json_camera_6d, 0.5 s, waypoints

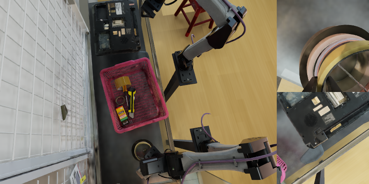R 43 -383 749, -43 3 90, 46 -86 25, 89. L 52 314 795, -32 26 91, -67 -75 -2, 7. Camera 928, 0 -27 -96
{"right": {"position": [0.043, -0.383, 0.749], "rotation": [-0.780, -0.517, -0.353, 0.455, -0.856, 0.246], "gripper": 0.089}, "left": {"position": [0.052, 0.314, 0.795], "rotation": [-0.673, 0.615, -0.411, -0.666, -0.746, -0.024], "gripper": 0.007}}

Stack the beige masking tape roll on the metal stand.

{"right": {"position": [0.043, -0.383, 0.748], "rotation": [-0.779, -0.519, -0.353, 0.457, -0.854, 0.247], "gripper": 0.090}, "left": {"position": [0.052, 0.316, 0.797], "rotation": [-0.659, 0.629, -0.413, -0.683, -0.730, -0.022], "gripper": 0.033}}
